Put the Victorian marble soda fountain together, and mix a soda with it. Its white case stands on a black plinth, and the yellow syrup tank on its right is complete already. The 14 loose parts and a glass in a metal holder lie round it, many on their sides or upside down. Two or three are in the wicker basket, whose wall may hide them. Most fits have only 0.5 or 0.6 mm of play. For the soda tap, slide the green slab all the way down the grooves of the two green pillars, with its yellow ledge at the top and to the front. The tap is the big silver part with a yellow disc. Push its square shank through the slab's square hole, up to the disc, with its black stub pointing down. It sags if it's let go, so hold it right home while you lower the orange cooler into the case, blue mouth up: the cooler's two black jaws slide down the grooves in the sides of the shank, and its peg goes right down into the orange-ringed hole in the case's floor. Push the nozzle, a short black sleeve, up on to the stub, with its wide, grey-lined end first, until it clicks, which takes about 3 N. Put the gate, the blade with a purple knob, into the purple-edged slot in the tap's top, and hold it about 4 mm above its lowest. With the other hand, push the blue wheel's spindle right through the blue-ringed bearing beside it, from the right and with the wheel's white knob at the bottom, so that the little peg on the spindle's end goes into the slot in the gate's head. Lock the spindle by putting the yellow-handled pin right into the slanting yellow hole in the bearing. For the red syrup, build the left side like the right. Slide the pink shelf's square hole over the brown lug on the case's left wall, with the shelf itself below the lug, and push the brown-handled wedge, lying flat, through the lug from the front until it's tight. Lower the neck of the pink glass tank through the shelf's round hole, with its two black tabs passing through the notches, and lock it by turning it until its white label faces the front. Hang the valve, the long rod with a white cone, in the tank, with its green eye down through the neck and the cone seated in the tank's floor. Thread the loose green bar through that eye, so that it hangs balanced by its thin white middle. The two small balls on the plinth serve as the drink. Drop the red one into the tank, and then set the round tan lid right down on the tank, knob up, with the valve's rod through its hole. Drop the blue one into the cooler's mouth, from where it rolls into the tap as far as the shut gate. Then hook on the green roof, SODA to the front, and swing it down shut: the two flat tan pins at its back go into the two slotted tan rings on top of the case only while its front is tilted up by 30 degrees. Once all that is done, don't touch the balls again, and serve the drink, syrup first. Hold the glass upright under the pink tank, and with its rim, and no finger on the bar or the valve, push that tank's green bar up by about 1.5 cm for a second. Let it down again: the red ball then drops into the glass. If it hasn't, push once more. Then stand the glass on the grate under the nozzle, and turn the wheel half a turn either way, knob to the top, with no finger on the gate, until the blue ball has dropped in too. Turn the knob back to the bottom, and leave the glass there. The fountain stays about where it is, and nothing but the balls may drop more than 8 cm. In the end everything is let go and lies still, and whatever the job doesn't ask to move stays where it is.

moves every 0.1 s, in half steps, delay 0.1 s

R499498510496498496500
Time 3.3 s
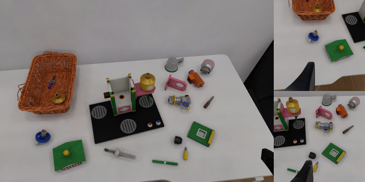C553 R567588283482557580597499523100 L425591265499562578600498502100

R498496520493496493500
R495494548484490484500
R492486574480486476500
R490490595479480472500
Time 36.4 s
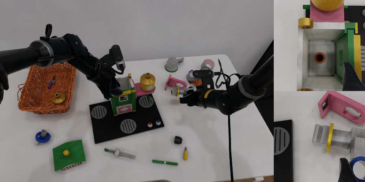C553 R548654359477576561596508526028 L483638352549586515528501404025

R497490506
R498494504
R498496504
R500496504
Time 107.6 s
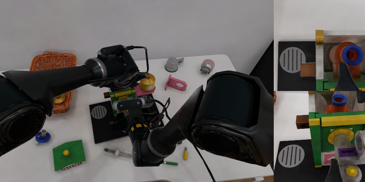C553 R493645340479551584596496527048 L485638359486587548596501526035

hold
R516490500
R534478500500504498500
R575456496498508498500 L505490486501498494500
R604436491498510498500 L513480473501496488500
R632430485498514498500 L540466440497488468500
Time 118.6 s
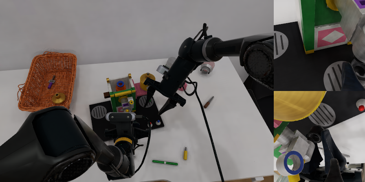C553 R512645338456585471587533465048 L491664338500550587600499501027

R499498494 L493494511510498505490
R499498494 L493496509508498505490
R498498496 L495496510508498503490
L495496508506498503490
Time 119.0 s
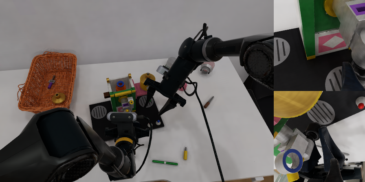C553 R512645337456584469587533465048 L491663339499548588600501501027

L495496506
L498498504
L498500504
hold
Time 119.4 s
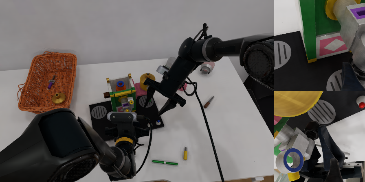C553 R512644337455584469587533464048 L491663339498546589600502501027

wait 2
L496496500
L496492498502498498490
L496492498
L496490498
L498490496
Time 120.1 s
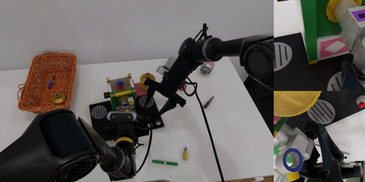C553 R512645337455584469587533464048 L491662340498545590600502501027

L498490496
L498488496
L500488496
L500490496
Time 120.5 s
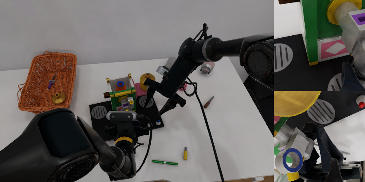C553 R512645337455584469587533464048 L490661340497544590600502502027

L500494496
L501494494
L501494494
L500496496
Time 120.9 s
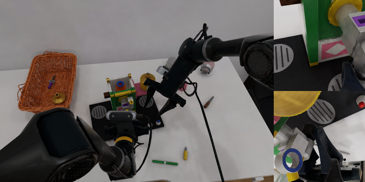C553 R512645337455584469587533464048 L490661340497544590600502502027

L502498496
L502498498
hold
hold
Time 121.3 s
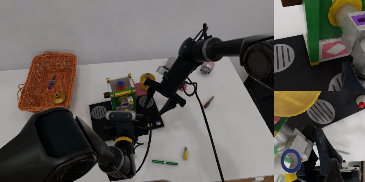C553 R512645337455584469587533464048 L490660339497544590600502502027

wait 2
L500504500496502500490
L498510502490504499490
L498514502492504499490
L496516502494502499490
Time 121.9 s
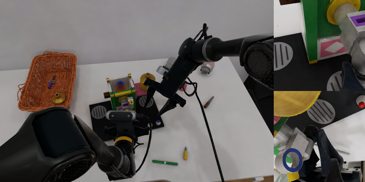C553 R512645337455584469587533464048 L490661339499547588600501501027

L494516501
L494514501
L494514501
L494514501
L494514501
L494514501
L494512501
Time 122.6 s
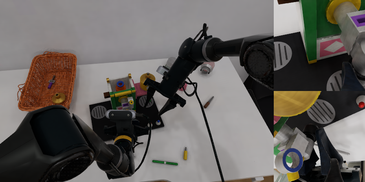C553 R512645337455584469587533464048 L490661339499548588600501500027

L496508500
L500504500
hold
hold
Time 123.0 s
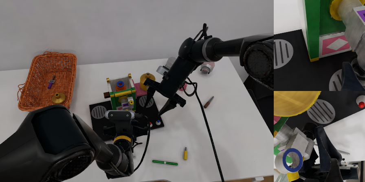C553 R512645337455584469587533464048 L490662339499548587600501501027

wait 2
L504496500504500500490
L506494499508498503490
L508492499508498501490
L508490501506498501490
L504490502
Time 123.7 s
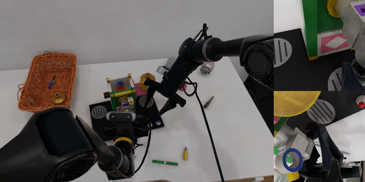C553 R512645337455584469587533464048 L490663339499548588600502500027

L502490502
L500492502
L502492502
L502492502
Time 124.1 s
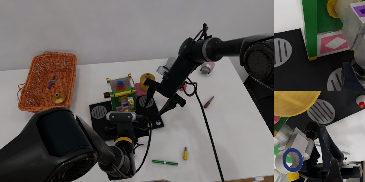C553 R512645337455584469587533464048 L490663339498547588600501501027

L502494500
L500496500
hold
hold
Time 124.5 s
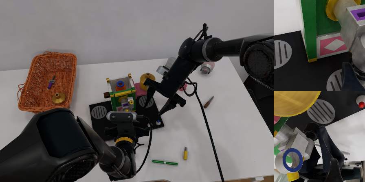C553 R512645337455584469587533464048 L491662339498546589600502501027

hold
L500494500
L502490500502502500490
L500492502
L498492504
L496494502
L494494501
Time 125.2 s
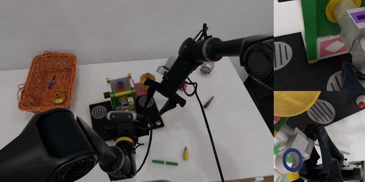C553 R512645337455584469587533464048 L491662339498546589600502502027

L494494497
L496496496
L498496496
L502496496
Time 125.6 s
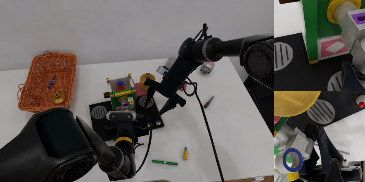C553 R512645337455584469587533464048 L490661339498545589600502501027

L502496498
L502496502
L500494504
L497494506
L496494504
L492496503
L494496499
L494498495
L499498494
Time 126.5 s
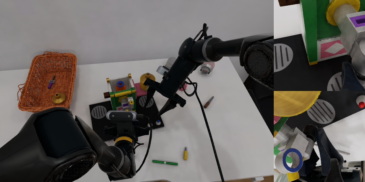C553 R512645337455584469587533464048 L490661339498545589600502501027

L503496494
L502496498
L502496502
L500494502
L498494502
L498494502
L498494502
L496496502
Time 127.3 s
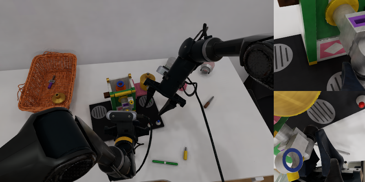C553 R512645337455584469587533464048 L491660339498545589600502501027

L496496502
L496498500
hold
hold
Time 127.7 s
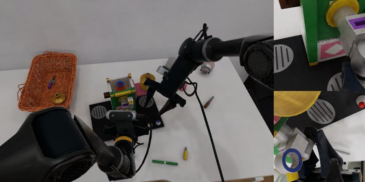C553 R512645337455584469587533464048 L490660339498545589600502501027

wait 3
L500496502
L500490502
L500484502
L500482500
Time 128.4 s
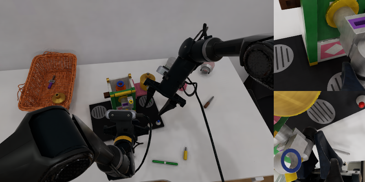C553 R512645337455584469587533464048 L490659339499546589600502501027

L500484502
L500488504
L498492504
L498492502
